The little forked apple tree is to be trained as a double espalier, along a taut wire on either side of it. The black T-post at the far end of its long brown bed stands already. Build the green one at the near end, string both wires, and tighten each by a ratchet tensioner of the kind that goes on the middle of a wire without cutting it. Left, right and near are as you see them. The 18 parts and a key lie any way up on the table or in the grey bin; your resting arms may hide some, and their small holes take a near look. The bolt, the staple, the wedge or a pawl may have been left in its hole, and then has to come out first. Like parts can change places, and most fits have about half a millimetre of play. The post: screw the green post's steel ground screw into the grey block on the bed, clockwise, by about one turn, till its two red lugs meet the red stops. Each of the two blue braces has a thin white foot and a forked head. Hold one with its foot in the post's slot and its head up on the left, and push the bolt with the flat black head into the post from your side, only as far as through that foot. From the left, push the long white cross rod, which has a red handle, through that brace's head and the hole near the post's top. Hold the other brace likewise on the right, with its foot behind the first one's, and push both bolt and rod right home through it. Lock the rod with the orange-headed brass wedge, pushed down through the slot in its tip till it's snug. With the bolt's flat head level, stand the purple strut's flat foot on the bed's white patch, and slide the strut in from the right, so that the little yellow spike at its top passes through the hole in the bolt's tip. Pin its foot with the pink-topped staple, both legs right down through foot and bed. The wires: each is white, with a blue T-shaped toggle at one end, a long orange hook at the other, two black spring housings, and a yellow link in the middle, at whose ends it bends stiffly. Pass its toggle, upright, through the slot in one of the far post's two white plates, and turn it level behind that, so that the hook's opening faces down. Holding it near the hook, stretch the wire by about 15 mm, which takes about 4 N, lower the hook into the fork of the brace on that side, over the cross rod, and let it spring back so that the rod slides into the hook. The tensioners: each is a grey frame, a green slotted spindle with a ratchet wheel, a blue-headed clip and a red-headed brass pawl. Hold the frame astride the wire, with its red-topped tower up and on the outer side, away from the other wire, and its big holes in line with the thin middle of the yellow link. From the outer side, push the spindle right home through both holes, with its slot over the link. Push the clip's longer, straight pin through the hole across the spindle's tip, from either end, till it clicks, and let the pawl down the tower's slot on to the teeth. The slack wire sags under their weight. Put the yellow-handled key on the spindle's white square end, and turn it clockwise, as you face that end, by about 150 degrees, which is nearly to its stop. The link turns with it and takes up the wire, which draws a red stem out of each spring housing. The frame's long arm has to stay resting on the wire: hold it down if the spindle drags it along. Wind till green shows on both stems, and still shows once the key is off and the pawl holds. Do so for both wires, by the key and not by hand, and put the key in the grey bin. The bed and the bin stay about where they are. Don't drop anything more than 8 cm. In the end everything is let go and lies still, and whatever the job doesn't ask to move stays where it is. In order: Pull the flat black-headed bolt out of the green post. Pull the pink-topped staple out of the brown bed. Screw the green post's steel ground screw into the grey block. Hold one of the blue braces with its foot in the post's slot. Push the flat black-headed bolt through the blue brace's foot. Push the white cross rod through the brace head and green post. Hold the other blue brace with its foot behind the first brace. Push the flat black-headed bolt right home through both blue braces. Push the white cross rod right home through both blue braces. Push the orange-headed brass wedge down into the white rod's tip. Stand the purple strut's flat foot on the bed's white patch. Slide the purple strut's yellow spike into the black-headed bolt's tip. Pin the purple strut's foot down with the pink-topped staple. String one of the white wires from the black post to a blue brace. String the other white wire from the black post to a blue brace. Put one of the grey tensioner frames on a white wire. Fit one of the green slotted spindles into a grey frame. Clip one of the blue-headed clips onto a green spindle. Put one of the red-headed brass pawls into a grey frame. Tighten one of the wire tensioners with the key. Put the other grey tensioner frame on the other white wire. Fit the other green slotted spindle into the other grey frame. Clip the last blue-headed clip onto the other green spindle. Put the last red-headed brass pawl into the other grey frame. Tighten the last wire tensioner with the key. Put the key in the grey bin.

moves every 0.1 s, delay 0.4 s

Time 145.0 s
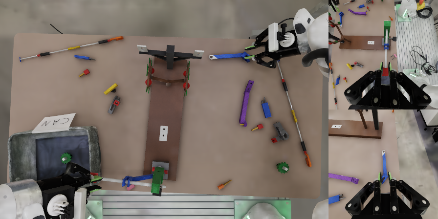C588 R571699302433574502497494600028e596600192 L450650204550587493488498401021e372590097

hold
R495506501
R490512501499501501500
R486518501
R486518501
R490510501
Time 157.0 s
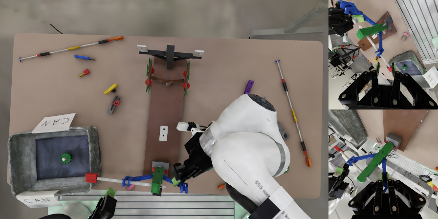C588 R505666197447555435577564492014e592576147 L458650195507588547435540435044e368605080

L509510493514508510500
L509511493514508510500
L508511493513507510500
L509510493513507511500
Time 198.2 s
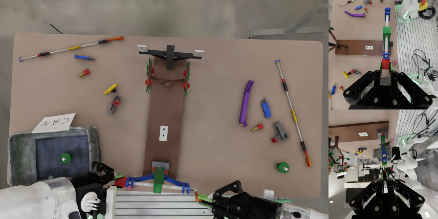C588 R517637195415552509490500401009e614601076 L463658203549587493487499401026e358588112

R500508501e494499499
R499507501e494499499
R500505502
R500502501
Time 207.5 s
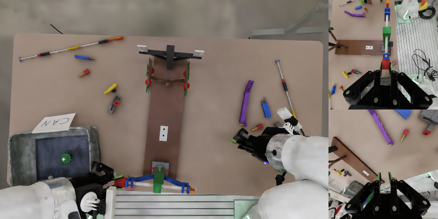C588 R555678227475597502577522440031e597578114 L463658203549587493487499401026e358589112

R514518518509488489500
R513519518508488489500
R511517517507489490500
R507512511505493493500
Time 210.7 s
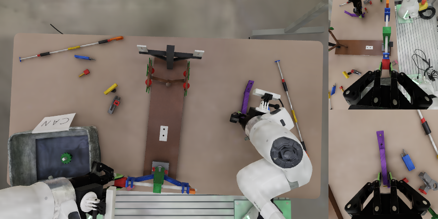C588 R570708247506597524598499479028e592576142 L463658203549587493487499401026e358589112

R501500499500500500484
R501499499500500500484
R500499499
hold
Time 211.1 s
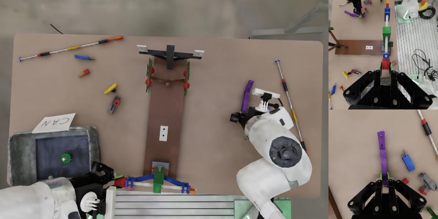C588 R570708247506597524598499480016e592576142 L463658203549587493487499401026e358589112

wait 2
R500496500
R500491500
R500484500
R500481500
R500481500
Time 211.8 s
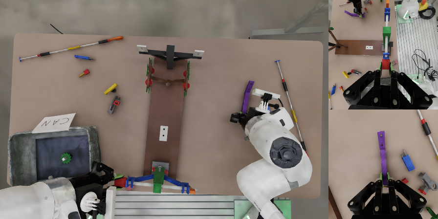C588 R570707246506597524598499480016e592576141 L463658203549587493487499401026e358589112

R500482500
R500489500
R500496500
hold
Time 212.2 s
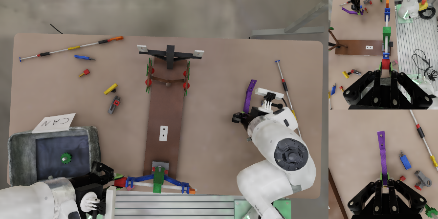C588 R570700247506597524598499480016e592576136 L463658203549587493487499401026e358589112

hold
hold
hold
hold
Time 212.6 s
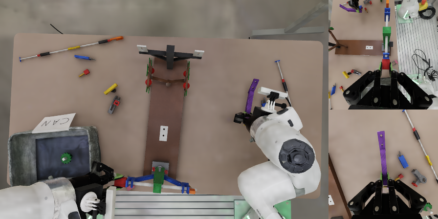C588 R570697246506597524598499480016e592575133 L463658203549587493487499401026e358589112

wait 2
R489496493
R478492486
R470488480
R471487479
R475489482
R474490481496500501490
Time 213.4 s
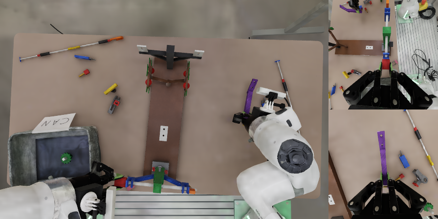C588 R564696244506597524598499480016e591576130 L463658203549587493487499401026e358589112

R473489480492500501490
R471488480490499501490
R482493489494499500490
R481496488493499501490
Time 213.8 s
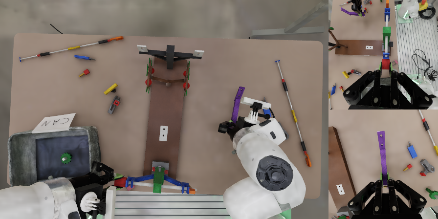C588 R554692237505597523598499480016e590576126 L463658203549587493487499401026e358589112

R477496484490499501490
R467491479487499502490
R480493488493500501490
R482497488493499501490
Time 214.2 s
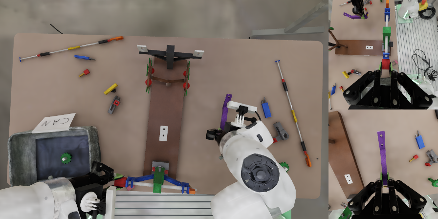C588 R545689232504599513598498481016e590576126 L463658203549587493487499401026e358589112

R476499483491499501490
R465495479487498502490
R480496489492499501490
R483498488493500501490
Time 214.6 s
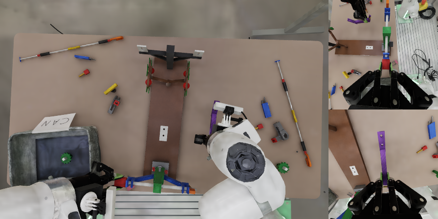C588 R535687226502600500599498483016e590576131 L463658203549587493487499401026e358589112

R477500482491499501490
R465498477488498502490
R478498489492499501490
R482499489493500501490
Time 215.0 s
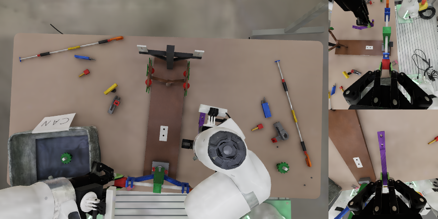C588 R524686219499599485599499485016e588576139 L463658203549587493487499401026e358589112

R479500484492499501490
R472500482490499501490
R481500490493499500490
R486501494495500501490
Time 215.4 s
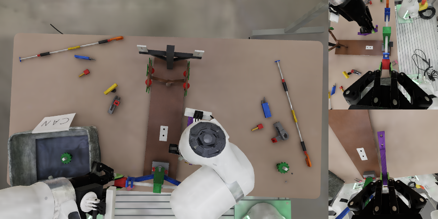C588 R515686215497597475599499487016e586577146 L463658203549587493487499401026e358589112

R487501493497500501490
R487503492496500500490
R489502495497499500490
R491501497
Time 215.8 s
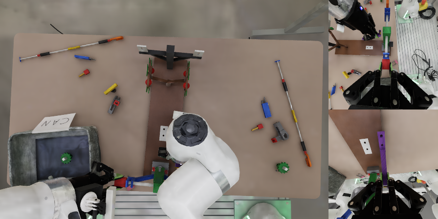C588 R506686210496594465599500488016e584579152 L463658203549587493487499401026e358589112

R495499497499500500490
R496501497
R495503499
R493504499
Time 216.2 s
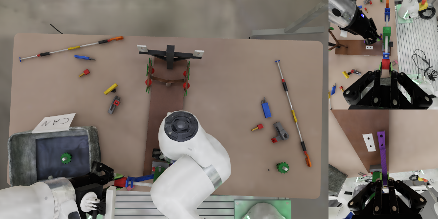C588 R502688209496592461599500489016e583580156 L463658203549587493487499401026e358589112

R494504499
R497501499
hold
hold
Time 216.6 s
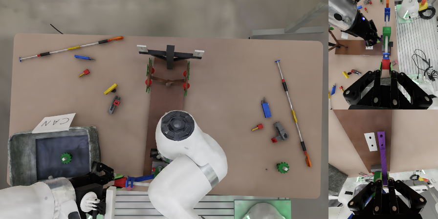C588 R500689208496592461599500489016e582580157 L463658203549587493487499401026e358589112

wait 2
R498500499
R496501499
R495503499501499500490
R495504500
R496504499
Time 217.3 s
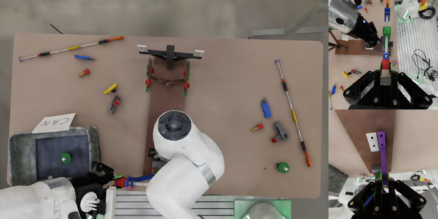C588 R499689208496592461599500489016e582581158 L463658203549587493487499401026e358589112

R497504500
R498505500
R498505500
R499503500
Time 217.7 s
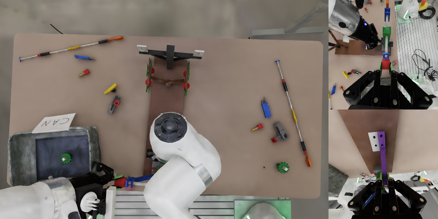C588 R497691208496592462599500490016e581581159 L463658203549587493487499401026e358589112

R499502500
R500502500
R500502500
R500502500
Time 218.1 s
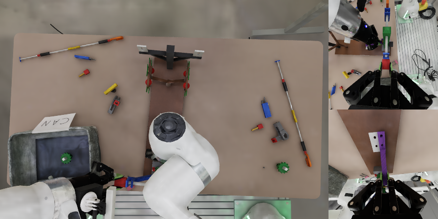C588 R497692208496592462599500490016e581582160 L463658203549587493487499401026e358589112

hold
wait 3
R500500499
R500499498
R499498497
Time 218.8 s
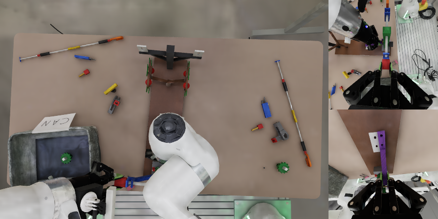C588 R497692208496592462599500490016e581582160 L463658203549587493487499401026e358589112

R499497496
R498497497
R496497497
R495497498
R495497499
R494497499
R494497499
R495497499
R497497499
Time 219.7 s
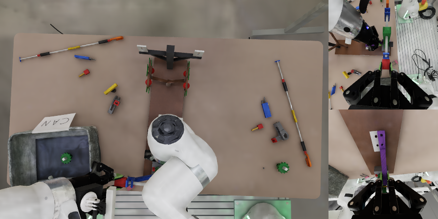C588 R495692207496592462599500489016e581582160 L463658203549587493487499401026e358589112

R497497498
R497497498
R497497498
R497497498
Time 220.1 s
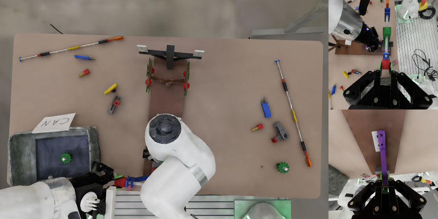C588 R495692208496592462599500490016e580582161 L463658203549587493487499401026e358589112

R497497498
R497497499
R498497499
R498497499
R498497499
R498497499
R498497499
R496497499
R495497499
R494497499
R493497499
R492497499
R491497499
R492497499
R492497499 L502501500
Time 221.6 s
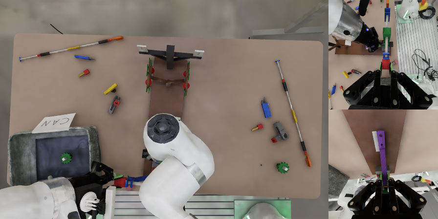C588 R494692208497592462599499490016e580582162 L463658203549587493487499401026e358589112

R495497498 L502501500
R500497498
R500497498
R500497498
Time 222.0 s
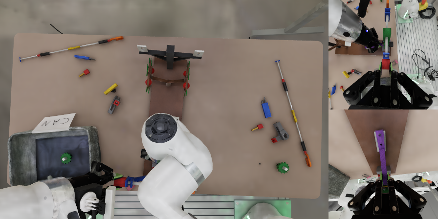C588 R492692208496592462599500490016e579583162 L463657203549587493487499401026e358589112

R500497498
R500497498
R500497498
R500497498
R500497498
R500497498
R500497498
R500497498499501500514 L501501500501500501514
R500497498499501500513 L501501500501500501513
R500497498499500500513 L501501500500499501513
R504501501500499499506 L500500501500499500507
R505504502
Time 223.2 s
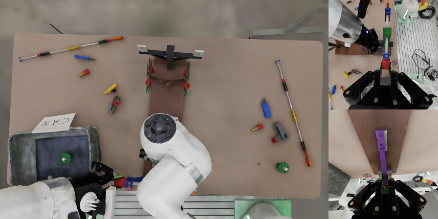C588 R492692208496592462599500489016e579583162 L463657203549587493487499401026e358589112

R502503502
hold
hold
hold
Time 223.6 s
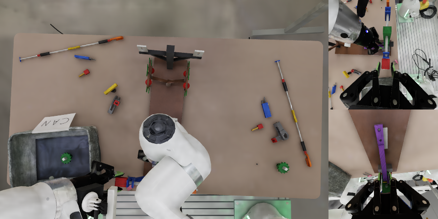C588 R492691207496592461599499489029e579583162 L463658203548587493488499401039e358588112

hold
hold
R500495503 L497495500
R501491505 L494490500
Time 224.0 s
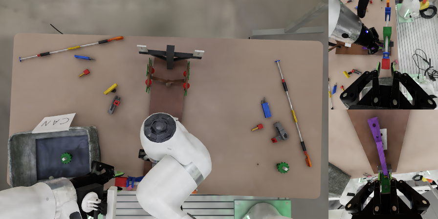C588 R492692208496592461599500489029e579583163 L463658203548587493488499401039e358589112

R502485508501500500500 L490484500
R502483508 L488483501499501500500
R502488504 L493490501
R502496500 L497497501
R502501499 L501503500
L501502501
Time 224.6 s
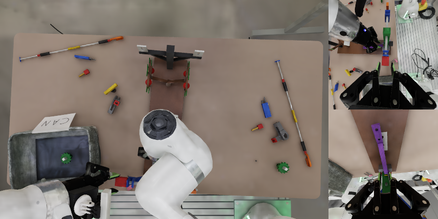C588 R492687211496593462599500489029e580583162 L460652203549587493487499401039e357590110

L501501502
hold
hold
hold
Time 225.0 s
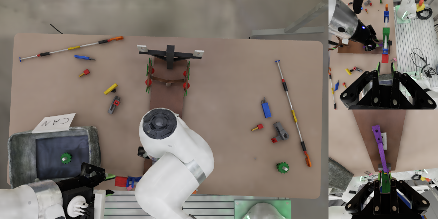C588 R492686211496592462599500489029e580583162 L459651203549587492487498401039e357590110

hold
hold
hold
hold
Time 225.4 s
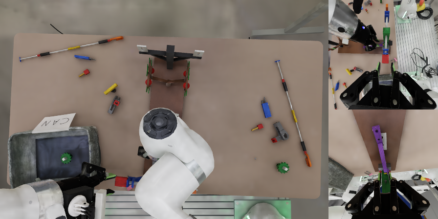C588 R492686211496592462599500489029e580582161 L459652203549587492487499401039e357589111

R500505503505498500500 L505504500
R500510505509497500500 L509508500499500501500
R500515507514497500500 L511512500
R500516507515497500500 L510512499
R501516509516496500500 L506509499
R501515508515497500500 L503506498
R500510506510499501500 L502503499
R501508503505499500500 L501501499500500499461
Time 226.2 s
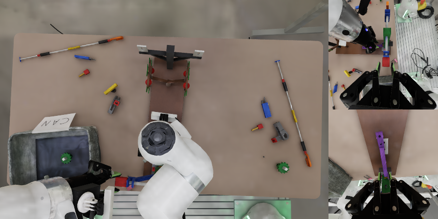C588 R492691214498598478600501494029e580581158 L463656203547588492487498401039e359588113

R499507502 L501500500500500499461
R499509502502499500500 L500500500500500500463
R498510501 L500500499500500500473
R499507501 L500500499500500500474
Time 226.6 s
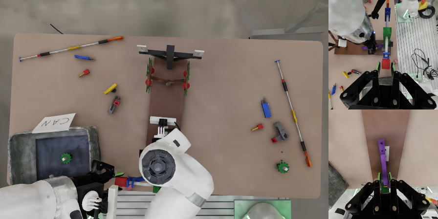C588 R493695216498600493600502498029e580580154 L464657203548587492487498401032e359588114

R498506501 L500500499500500500474
R498507501
R498506501
R499503501501500500471
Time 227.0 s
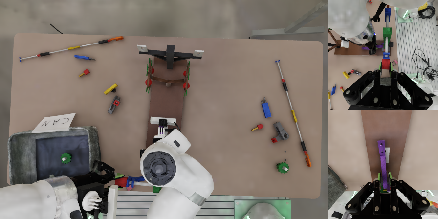C588 R493698216498600494600502498029e580580155 L464657203548587492487498401026e359588114

R499500501501500500471
R499500501501500500474
R500500501501500500483
R500500501501500500484
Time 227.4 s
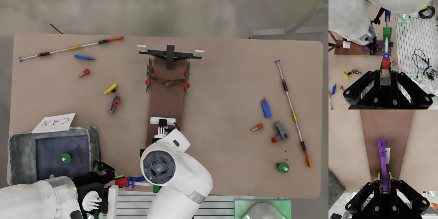C588 R493700216498600494600502498026e580581156 L464657203548587492487498401026e359588113

R500500500500500500484
hold
hold
hold
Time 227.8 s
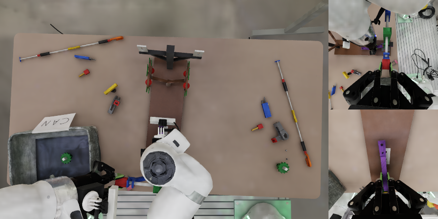C588 R493700216498600495600502498016e580581156 L464657203548587492487498401026e359588113

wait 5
R506499501
R512498501
R511497501
R507495497494502500490
R503494495488503499490
R503492495482503500490
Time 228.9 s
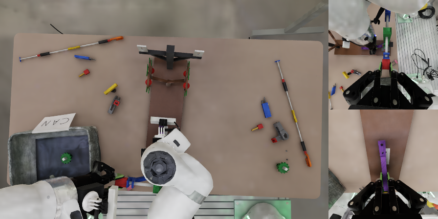C588 R495700217498600494600502498016e580580156 L464657203548587492487498401026e359588113

R501491496481504500490
R500492492482504500490
R500492493484503499490
R500496495491502500490
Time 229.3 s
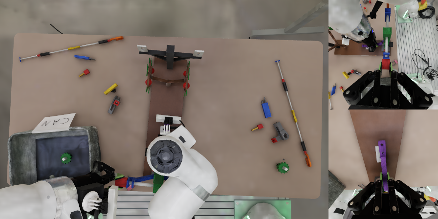C588 R497697215498598480600501494016e581581157 L464657203548587492487498401026e359588113

R500499499497501500490
hold
hold
hold
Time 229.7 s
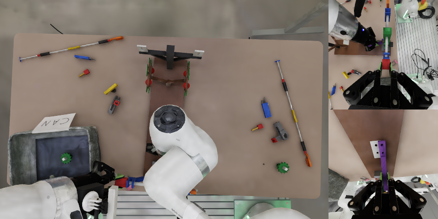C588 R497695212495591458599500489016e580584164 L464657203548587492487498401026e359588113

hold
hold
hold
hold
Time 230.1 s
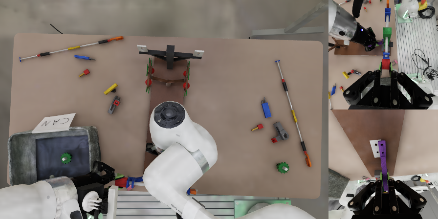C588 R497695212496591458599500489016e580584165 L464657203548587492487498401026e359588113

hold
hold
R499500499501500500490
hold
R499500499
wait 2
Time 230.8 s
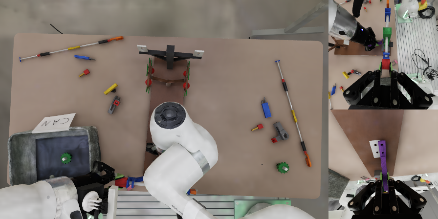C588 R497695212496591459599500489016e580584165 L464657203548587492487498401026e359588113

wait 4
R498501501
R497501501501500500490
R497500501
R498500500
R498499500
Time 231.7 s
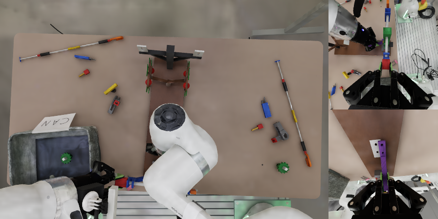C588 R496695212496591460599500489016e580584165 L464657203548587492487498401026e359588113

R498500500
R497500500
R497500500
hold
